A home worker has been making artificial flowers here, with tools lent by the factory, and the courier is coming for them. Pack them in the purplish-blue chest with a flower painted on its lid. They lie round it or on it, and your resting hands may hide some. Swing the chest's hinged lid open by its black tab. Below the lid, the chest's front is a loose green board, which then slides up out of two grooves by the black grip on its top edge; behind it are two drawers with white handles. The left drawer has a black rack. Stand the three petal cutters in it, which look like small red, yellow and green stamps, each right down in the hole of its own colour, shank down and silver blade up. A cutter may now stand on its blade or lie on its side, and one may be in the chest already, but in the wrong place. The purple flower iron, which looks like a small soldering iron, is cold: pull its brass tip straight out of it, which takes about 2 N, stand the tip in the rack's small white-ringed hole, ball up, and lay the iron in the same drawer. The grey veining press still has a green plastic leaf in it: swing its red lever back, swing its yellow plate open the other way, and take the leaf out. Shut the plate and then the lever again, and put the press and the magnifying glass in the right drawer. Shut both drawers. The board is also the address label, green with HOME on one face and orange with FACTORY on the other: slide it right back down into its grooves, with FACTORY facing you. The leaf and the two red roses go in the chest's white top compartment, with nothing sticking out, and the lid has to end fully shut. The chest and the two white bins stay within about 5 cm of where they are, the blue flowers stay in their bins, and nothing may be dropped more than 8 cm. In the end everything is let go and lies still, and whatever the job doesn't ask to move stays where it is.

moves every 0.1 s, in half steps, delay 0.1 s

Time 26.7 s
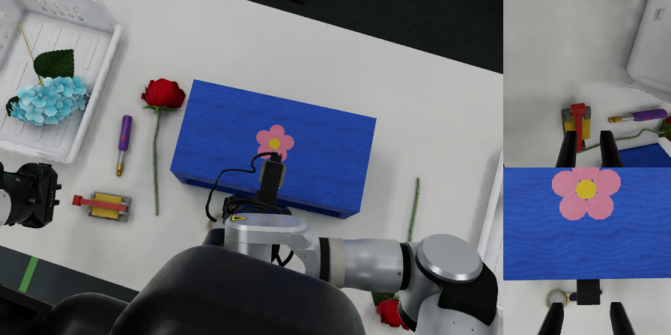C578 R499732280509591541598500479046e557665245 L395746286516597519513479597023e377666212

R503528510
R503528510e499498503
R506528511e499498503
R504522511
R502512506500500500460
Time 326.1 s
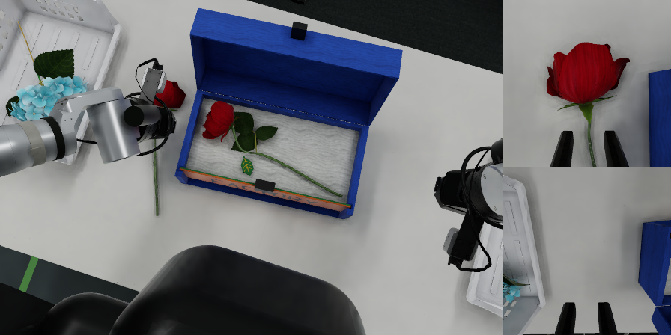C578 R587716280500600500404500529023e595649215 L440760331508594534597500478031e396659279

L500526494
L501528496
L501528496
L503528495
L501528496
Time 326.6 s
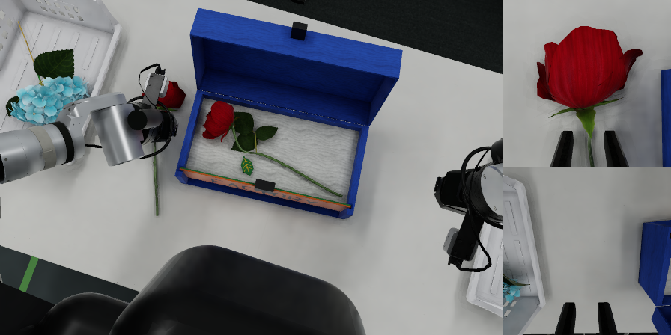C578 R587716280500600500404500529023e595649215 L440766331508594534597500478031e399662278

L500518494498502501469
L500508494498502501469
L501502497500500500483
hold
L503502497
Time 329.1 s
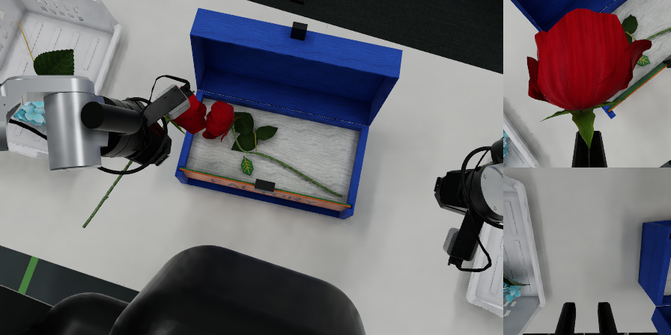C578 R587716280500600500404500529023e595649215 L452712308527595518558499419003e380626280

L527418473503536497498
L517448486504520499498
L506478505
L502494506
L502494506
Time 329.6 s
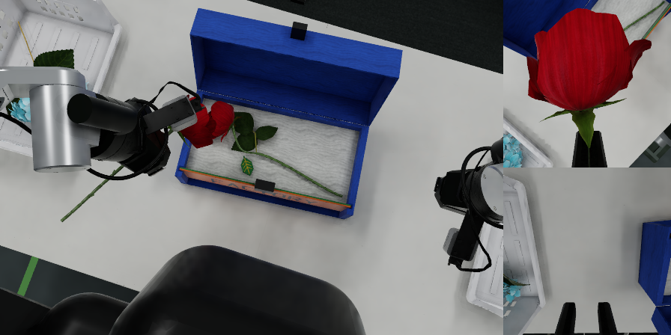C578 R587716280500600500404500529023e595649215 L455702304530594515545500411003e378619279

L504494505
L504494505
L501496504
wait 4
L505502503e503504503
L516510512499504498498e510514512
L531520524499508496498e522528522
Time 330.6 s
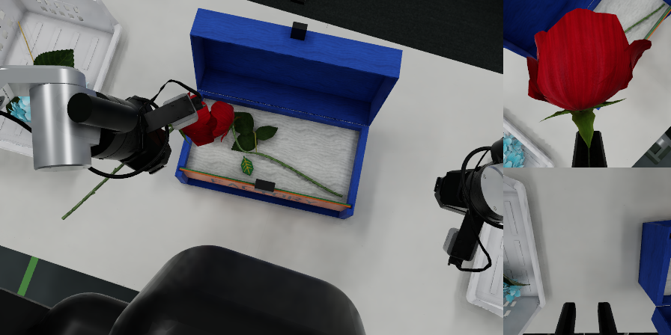C578 R587716280500600500404500529023e595649215 L457702306531594515543501410003e381621280

L545532530497510497498e535542531
L560544529497514497498e550552539
L574552529497518497498e566558542
L586556525495522497498e578562542
L596560520496524499498e592562540
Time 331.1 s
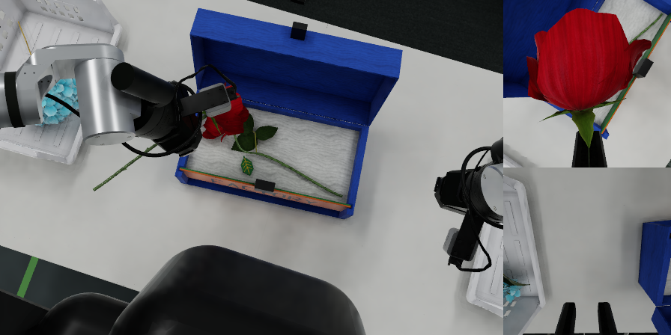C578 R587716280500600500404500529023e595649215 L474712315536593510529498404003e394633288

L602564512496526501498e603560535
L607564500498530501498e611556526
L608560489499530503498e614550516
L605556480499530503498e616542508
L598550473499528504498e611534499
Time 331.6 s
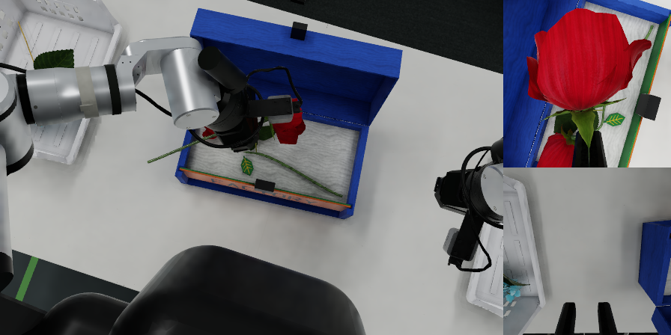C578 R587716280500600500404500529023e595649215 L500726316537593500503498400003e419645294

L587544470501526504498e602528491
L577536465501524504498e588520487
L559530469501520504498e573514485
L543522476501516504498e555510487
L522516485501510504498e532506490
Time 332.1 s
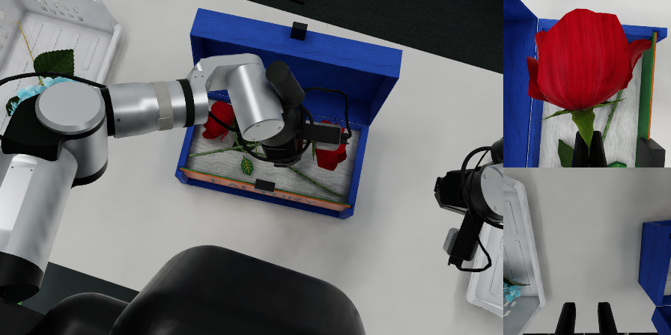C578 R587716280500600500404500529023e595649215 L519734310535594494484500401003e439651292

L508508491e511502496
L497506497
L495506497
L495506497
L495506497
L495506497
L495504497
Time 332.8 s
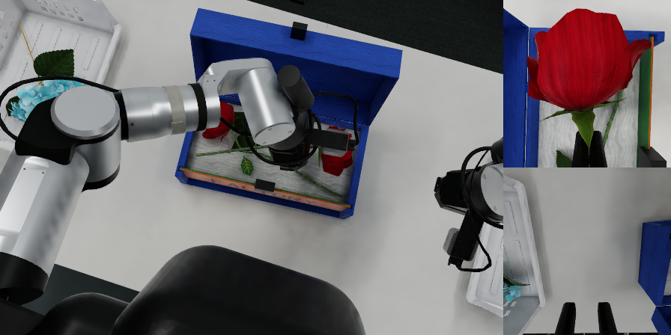C578 R587716280500600500404500529023e595649215 L520734309534594494482500402003e443651291

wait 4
L500504500
L500506500
L500510500
L502512499
L502520499
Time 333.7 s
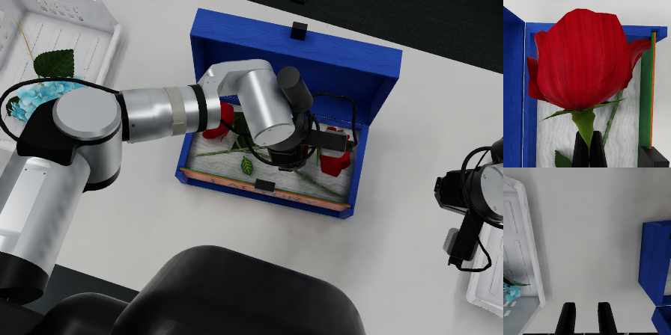C578 R587716280500600500404500529023e595649215 L519736309533594494482500402003e443652290

L502526499
L501530497
L501530497
L503530495
L501532497
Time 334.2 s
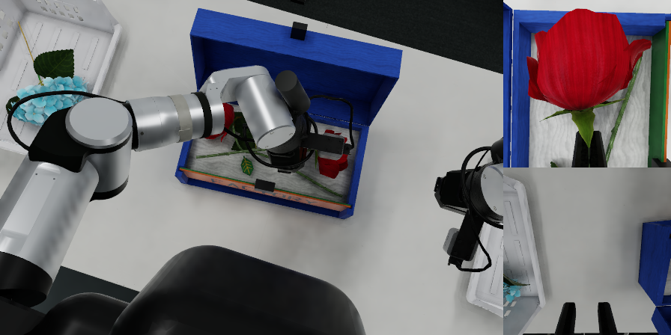C578 R587716280500600500404500529023e595649215 L519743309533594494482500402003e446656288

L501532497
L501528497
L503516497499498498522
L503506497499498498522
L504500499499500498515
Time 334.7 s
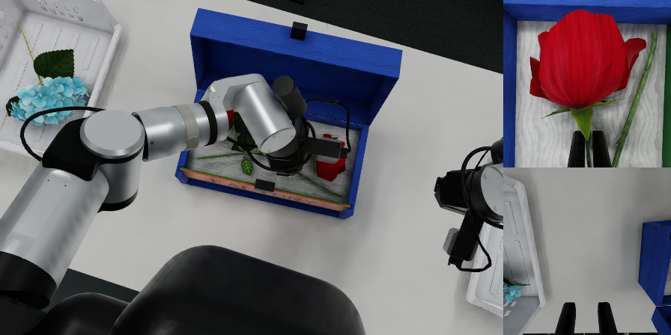C578 R587716280500600500404500529023e595649215 L519749309533594494482500402021e448658285

L504498499
L504498499
L504498499
hold
L503474501
L503448501
L500442508502500499500
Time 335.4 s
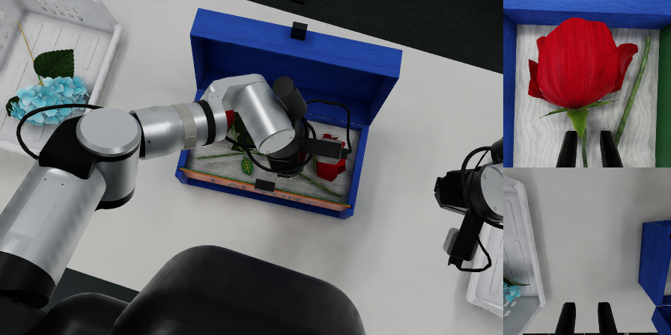C578 R587716280500600500404500529023e595649215 L520744308534594493483499402023e446657287

L499450509502498499500
L497456511504494499500
L498458515503490497500
L497444524505480494500
L496430533508470491500
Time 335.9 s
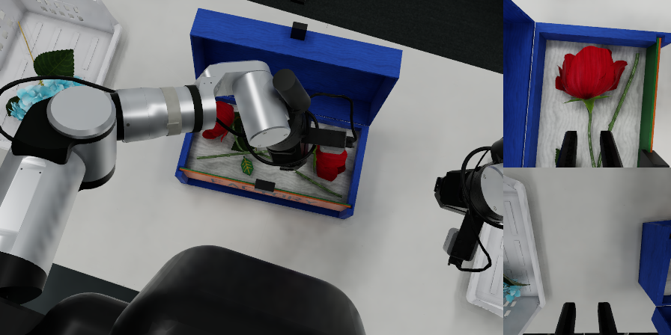C578 R587716280500600500404500529023e595649215 L519732311536593498493501400023e439650292

L497422539510468491500
L497422539508468491500
L497420539507468489500
L495420537509468489500
L495422537508468491500
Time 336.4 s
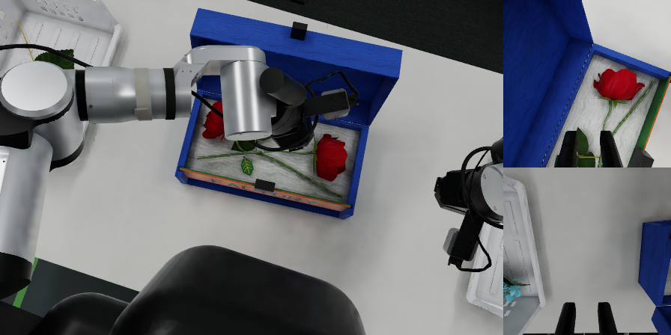C578 R587716280500600500404500529023e595649215 L518713320542589517526506404023e431641296

L497422537508468491500
L497420539510466491500
L497420537508468491500
L498420534508468491500
L497420537510466491500
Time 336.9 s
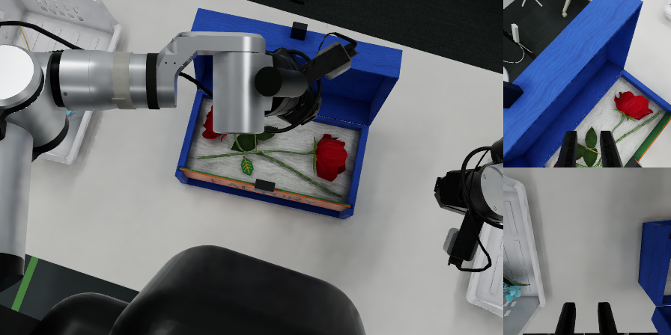C578 R587716280500600500404500529023e595649215 L516694329540585535555508417023e428635298

L500450521506482494500
L502482508
hold
hold
L499500504500496500500e502500499
L498502515502484499500e510506499
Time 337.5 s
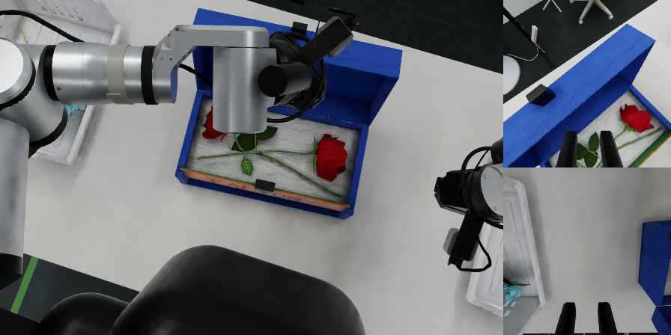C578 R587716280500600500404500529023e595649215 L516689332539583541563508422023e429633298

L497506530503470497500e520514498
L499508536506458492500e528520495
L496510541508450491500e534524494
L496508539509450489500e537526492
L494502535510450486500e535524491
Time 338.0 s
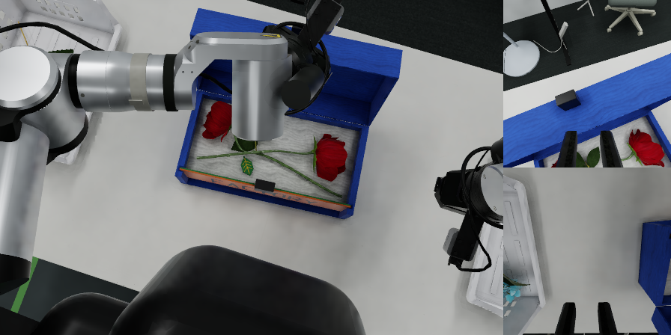C578 R587716280500600500404500529023e595649215 L515690342525577559588507454023e434637297

L494500529510456486500e531522490
L498498520510466486500e525518492
L497500511506478492500e515512495
L499502503501492497500e508504498
hold
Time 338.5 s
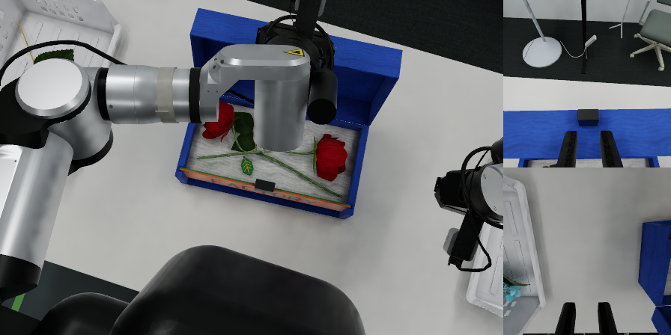C578 R587716280500600500404500529023e595649215 L514690347515571569598500479023e440640296

hold
hold
hold
L502508508500500500523
L503518516500500500523
L503520516500500500513
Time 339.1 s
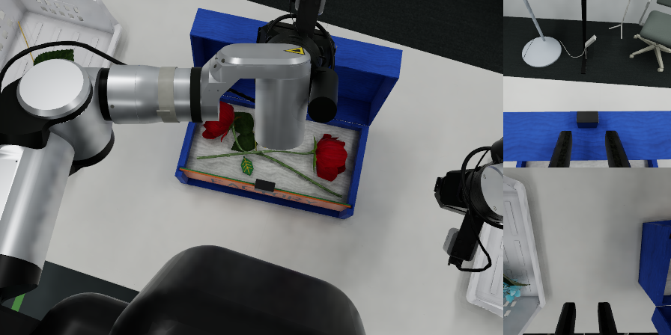C578 R587716280500600500404500529023e595649215 L514690349516571569598499479044e441641295

L502524514
L503526516
L500524515
L500522515
L503524516
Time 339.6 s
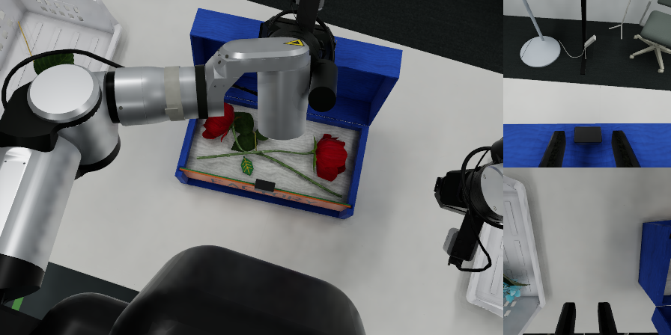C578 R587716280500600500404500529023e595649215 L515695353516571569598499479046e442643295

L502524512
L499516504501500502492
L498508501501500502492
L500504500501500502484
L500504500501500502484
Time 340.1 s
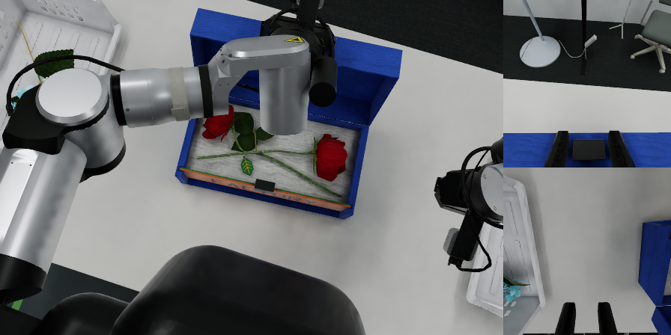C578 R587716280500600500404500529023e595649215 L516698355515571569598499479034e444644294

L499502498501500502484
L499502498501502502484
L499502498501502502484
L500502500501500502492
L500502500500500500492
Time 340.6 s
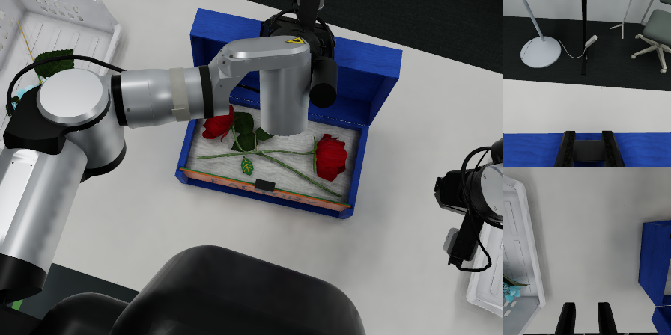C578 R587716280500600500404500529023e595649215 L515698355515571569598500479026e444644294

L498498488498500501492
L495494477
L493494471496500501490
L495496470
L495496470496500499490
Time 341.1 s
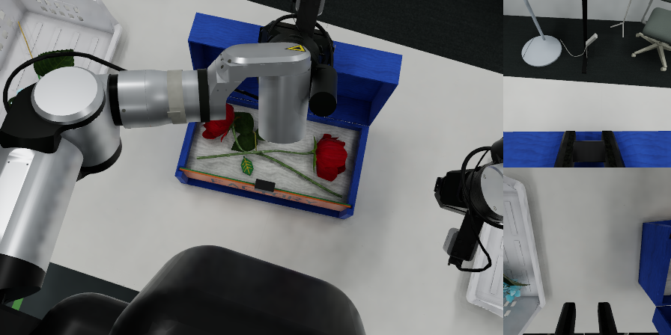C578 R587716280500600500404500529023e595649215 L514696350514571569598500479026e442643294

L495498477
L494498475496500499490
L493498471494500502490
L494498468494500500490
L494498468
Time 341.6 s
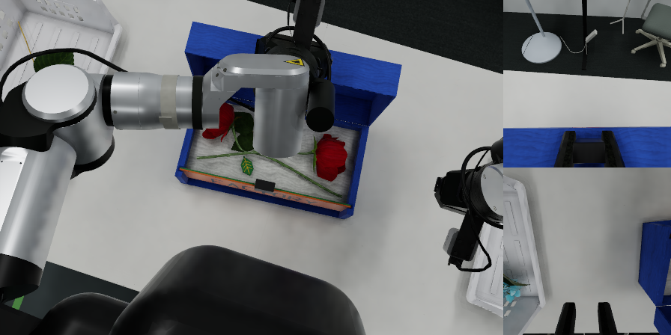C578 R587716280500600500404500529023e595649215 L513695343514573567598500479026e440643295

L492498469494500500490
L492500469
L492500469
L493502471496500501490
L493502473494500502490
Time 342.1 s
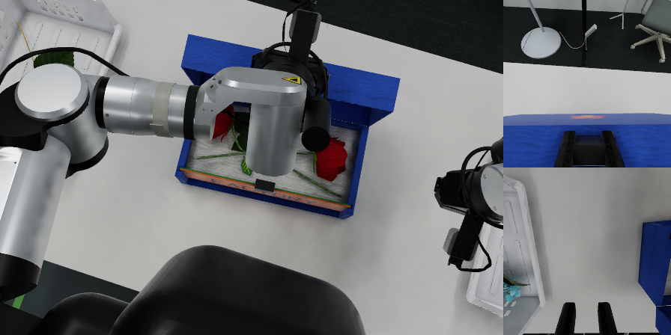C578 R587716280500600500404500529023e595649215 L511695336514575565598500478026e438643295

L495504470
L494504468496500499490
L494506466494500500490
L492506469
L492506469
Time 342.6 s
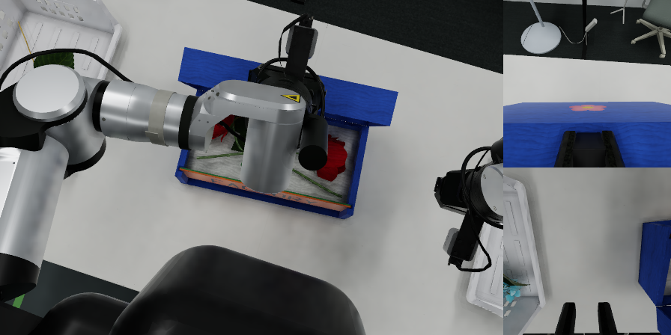C578 R587716280500600500404500529023e595649215 L510695329514577563598500479026e437644295

L494508468494500502490
L493508471
L493510471
L494510468496500501490e499492503
L494512468494500502490e499488504
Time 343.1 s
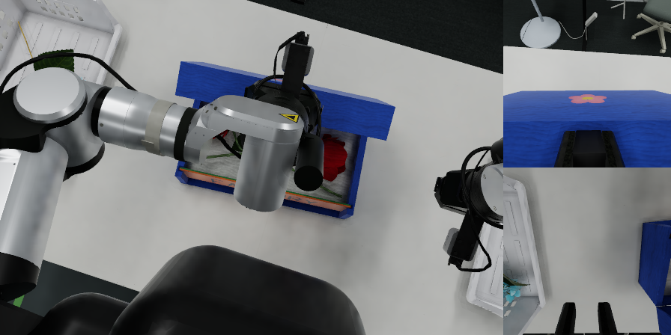C578 R587716280500600500404500529023e595649215 L508697322513578561598500479026e436645295

L492512469
L492512469496502501490
L492512469494500502490
L493514471
L493514473496500501490e503490503
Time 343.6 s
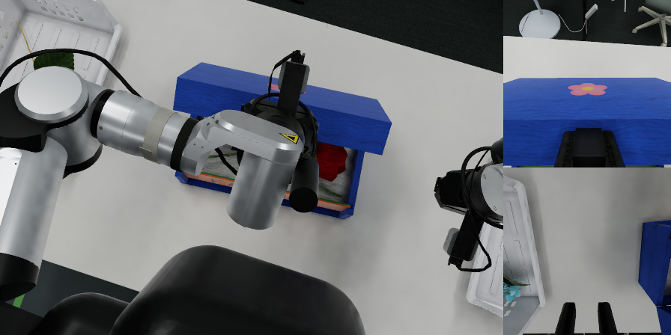C578 R587716280500600500404500529023e595649215 L507699315512580558598500479026e436645295

L493516471e503486503
L493516473496502501490
L493518473
L493518471494500502490
L493520471e506494500
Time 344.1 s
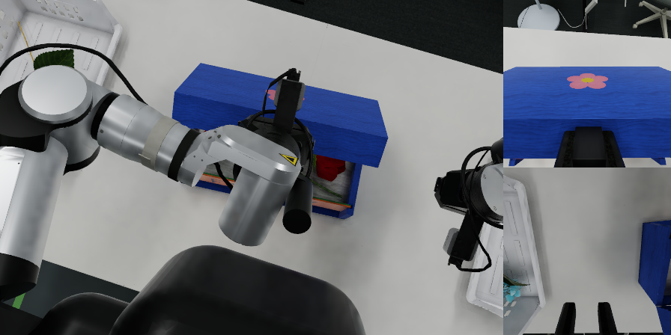C578 R587716280500600500404500529023e595649215 L506702309512582556598500479026e437644295

L493520471494500502490e507490502
L494518475
L495518477
L494522475496500501490
L493524473494500502490e506496500
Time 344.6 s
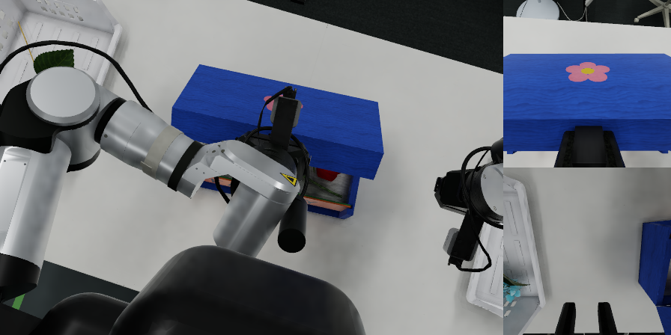C578 R587716280500600500404500529023e595649215 L504706303512583554598500479026e438644295

L494524475e507492502
L495520478496502501490
L495520478
L495524477496500501490
L494526475
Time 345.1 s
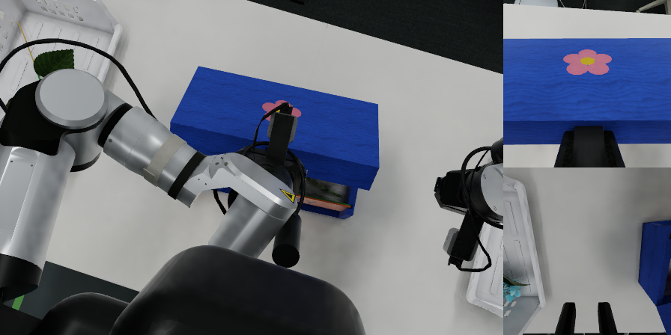C578 R587716280500600500404500529023e595649215 L503712297511585552598500479026e440645294

L495524478496500501490e508496500
L495526478494500502490e509494501
L496522482
L496524482496500501490
L496526482
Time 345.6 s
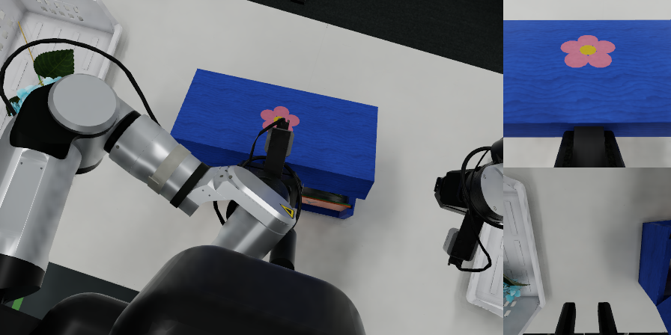C578 R587716280500600500404500529023e595649215 L502717292510586549598500479026e442646293

L496526482496500499490
L496528482
L497528484496500501490e508504498
L497528484e510502497
L496524489496500501490
